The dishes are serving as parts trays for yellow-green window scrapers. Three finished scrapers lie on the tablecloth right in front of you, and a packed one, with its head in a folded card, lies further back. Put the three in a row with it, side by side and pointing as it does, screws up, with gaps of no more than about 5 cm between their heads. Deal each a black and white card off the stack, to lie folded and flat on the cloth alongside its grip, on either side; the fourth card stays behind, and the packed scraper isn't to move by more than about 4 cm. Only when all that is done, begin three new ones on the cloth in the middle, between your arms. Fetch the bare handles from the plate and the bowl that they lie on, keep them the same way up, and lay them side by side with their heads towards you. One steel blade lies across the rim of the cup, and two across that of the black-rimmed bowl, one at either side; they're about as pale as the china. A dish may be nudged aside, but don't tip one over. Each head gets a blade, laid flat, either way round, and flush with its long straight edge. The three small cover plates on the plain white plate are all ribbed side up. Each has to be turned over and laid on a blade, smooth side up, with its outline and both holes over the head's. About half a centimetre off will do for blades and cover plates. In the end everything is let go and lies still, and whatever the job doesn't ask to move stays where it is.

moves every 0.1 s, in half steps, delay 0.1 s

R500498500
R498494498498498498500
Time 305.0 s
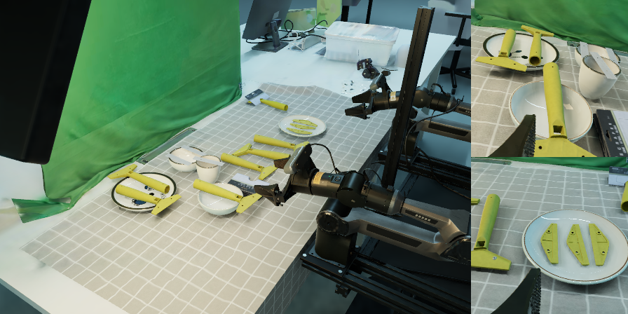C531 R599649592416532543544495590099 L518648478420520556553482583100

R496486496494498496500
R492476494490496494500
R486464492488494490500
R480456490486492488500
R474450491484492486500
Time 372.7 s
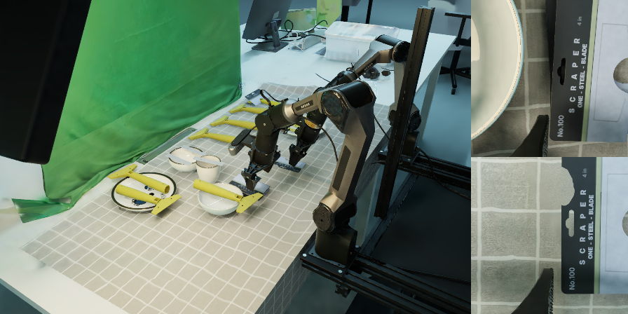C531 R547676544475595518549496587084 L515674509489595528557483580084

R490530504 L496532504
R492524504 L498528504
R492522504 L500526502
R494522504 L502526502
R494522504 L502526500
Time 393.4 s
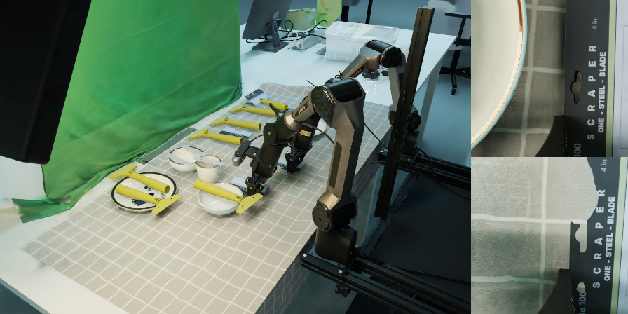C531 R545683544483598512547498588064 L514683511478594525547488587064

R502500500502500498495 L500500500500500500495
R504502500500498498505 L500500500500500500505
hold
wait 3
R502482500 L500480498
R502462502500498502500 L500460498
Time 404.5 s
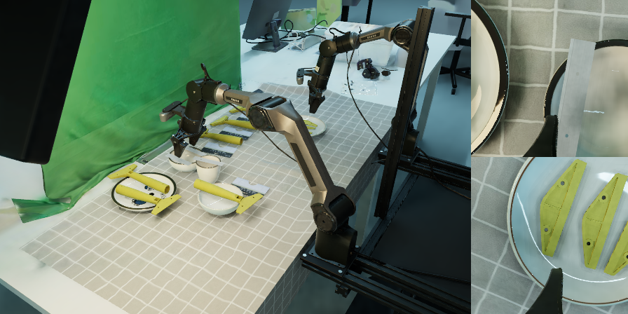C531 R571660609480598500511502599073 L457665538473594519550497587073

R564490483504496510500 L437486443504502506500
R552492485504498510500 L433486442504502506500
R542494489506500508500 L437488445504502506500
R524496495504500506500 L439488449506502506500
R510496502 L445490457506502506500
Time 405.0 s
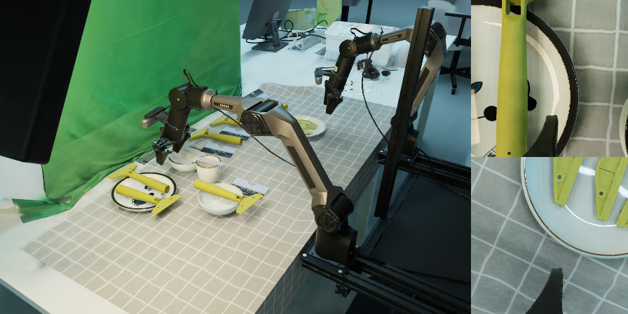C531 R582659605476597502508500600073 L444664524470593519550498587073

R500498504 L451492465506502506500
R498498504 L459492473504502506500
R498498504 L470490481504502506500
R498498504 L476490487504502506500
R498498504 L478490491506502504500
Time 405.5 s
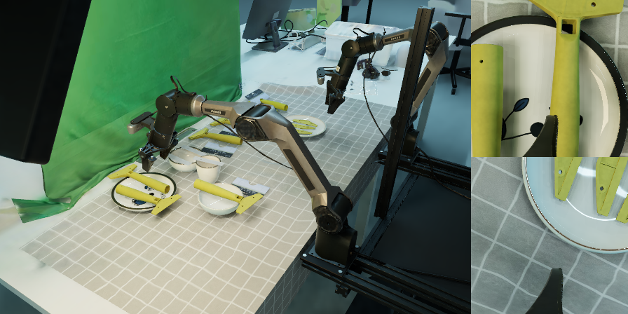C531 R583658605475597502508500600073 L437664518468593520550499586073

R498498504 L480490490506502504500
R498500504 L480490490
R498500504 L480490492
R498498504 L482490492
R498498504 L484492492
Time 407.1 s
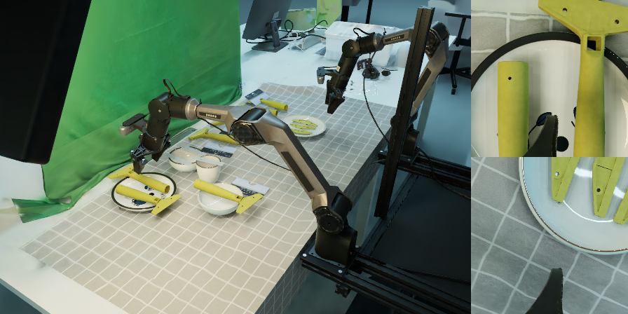C531 R582658606475597502509500600073 L433664516466592522551498586073

L500494500
L500496500
hold
hold
hold
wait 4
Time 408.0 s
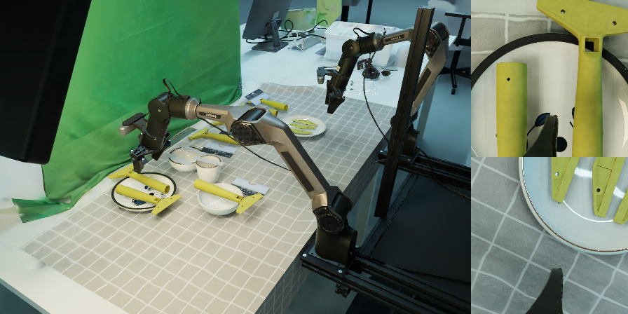C531 R582658606475597502509500600073 L433663516466591523551498586073

hold
hold
L498518498502500500479
L496536500504502500479
L496552500506502500490
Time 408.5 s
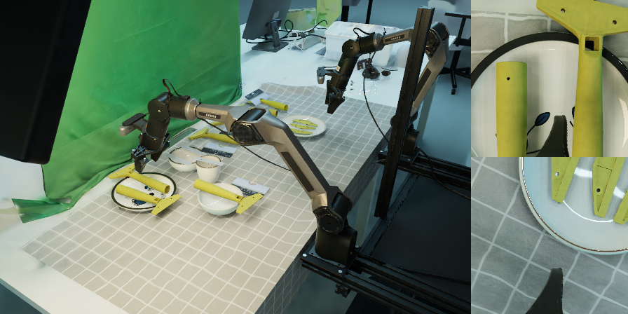C531 R582658606475597502509500600073 L433666515467592524552496586054

L494552500
L494546502
L494536502
L496530502
L498526502
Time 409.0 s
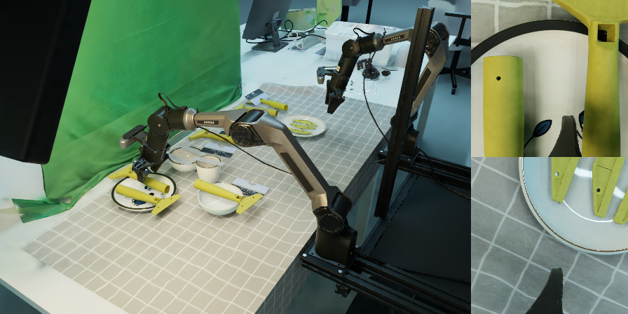C531 R582658606475597502509500600073 L432674515468591525552495585053

L498524502502500502500
L498522502
L498522502
L498522500
L498518500
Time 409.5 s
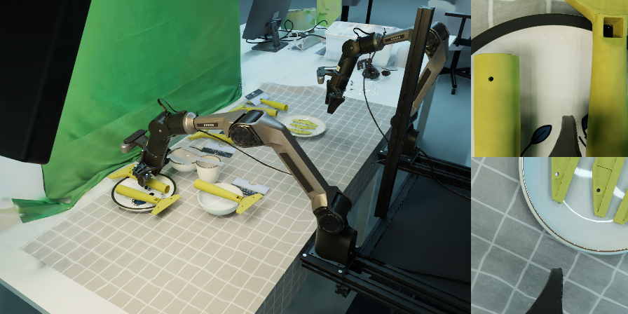C531 R582658606475597502509500600073 L432677516468591526552494585053

L498512500
L498508500
L498506500
L498506500
L498506500
L498506500
L498506500
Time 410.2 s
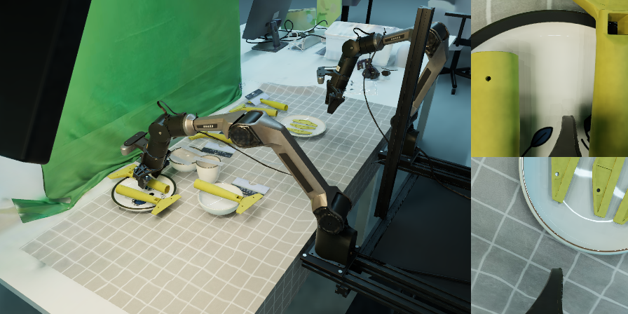C531 R582658606475597502509500600073 L432678516467591526552494585053

L500506500
L500504500
hold
hold
hold
L500500500500500500462
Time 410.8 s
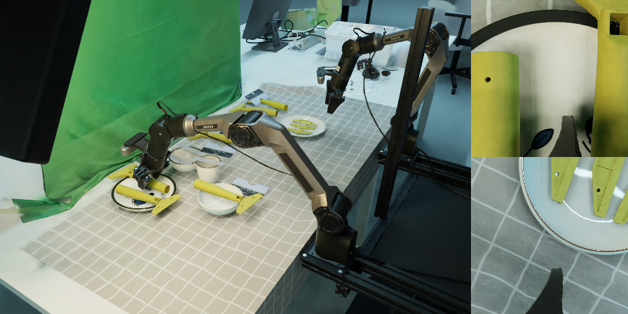C531 R582658606475597502509500600073 L432678516467591526552494585046

L500500500500500500462
L500500500500500500477
L500500500500500500491
L500502500500500500491
L500500500500500500491
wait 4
L502480500
L502458500
L510420506502506506490
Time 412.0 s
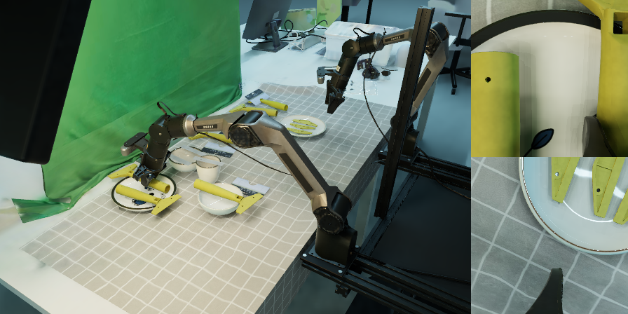C531 R582658606475597502509500600073 L432678516468591526552494585026

L520386510504514514490
L551376527502526518490
L581384544500536516490
L595424550498536510490
L595454552496534504490
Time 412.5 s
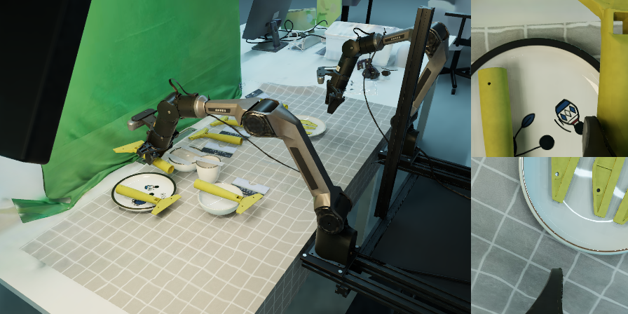C531 R582658606475597502509500600073 L443657521465588533567499574025

L589472546496532500490
L563478533498522502490
L565482533498522500490
L573486534496524500490
L581488540496528500490
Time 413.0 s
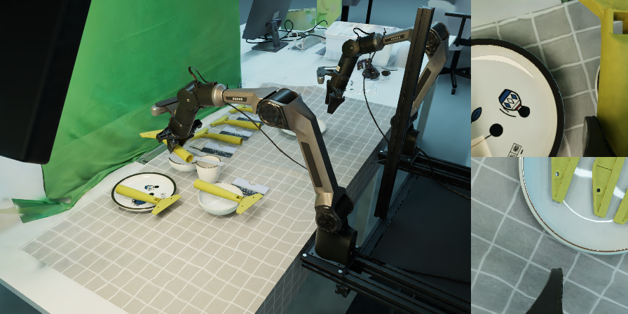C531 R582658606475597502509500600073 L456655528470588536578500563025

L567488532498522500490
L567488532498522500490
L573488536498524500490
L581488538498528502490
L567488532498522502490
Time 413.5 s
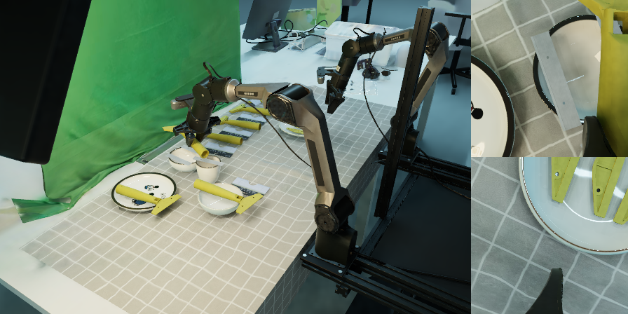C531 R582658606475597502509500600073 L471655536478590538588501547025

L567488532498524502490
L571488534500526502490
L579490538498530502490
L565490531500524502490
L565490533500524502490
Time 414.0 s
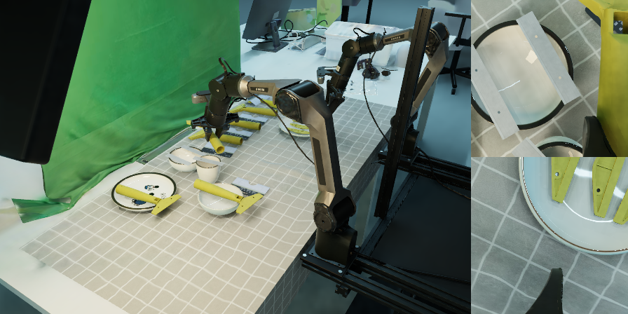C531 R582658606475597502509500600073 L485655543484590540595503531025

L573490534500526502490
L581488538500530504490
L567488530500524502490
L565488531502524502490
L571490532502526502490
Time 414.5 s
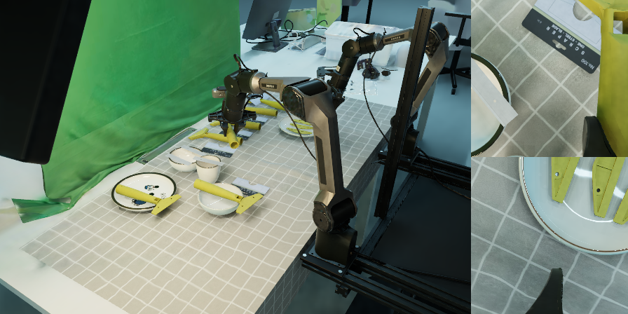C531 R582658606475597502509500600073 L496655549490590542599504516025

L581490536502530504490
L565490529502524502490
L565492529502524504490
L569494532502526504490
L579498538502532504490
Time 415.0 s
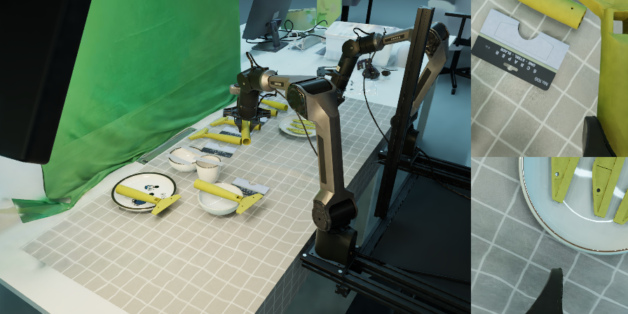C531 R582658606475597502509500600073 L511655556497590543600505496025

L559496529502524502490
L557508529500524502490
L561520533498526502490
L569528536496530502490
L569540536494532500490
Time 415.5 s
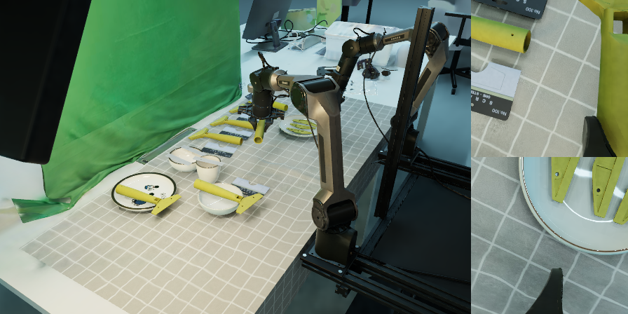C531 R582658606475597502509500600073 L523659560504591541598506479025

L559552535492530500490
L553560529492528498490
L536542521494520500490
L526538515494514498490
L516536514496510500490
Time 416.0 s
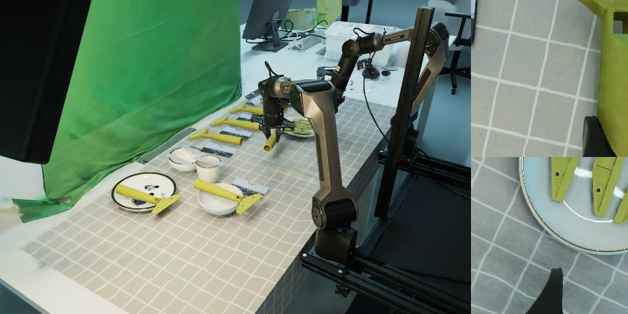C531 R582658606475597502509500600073 L532671564511594532592502462025

L512536512494510498490
L512534510496510498490
L510518510498506500490
L510512508498504500490
L508510508
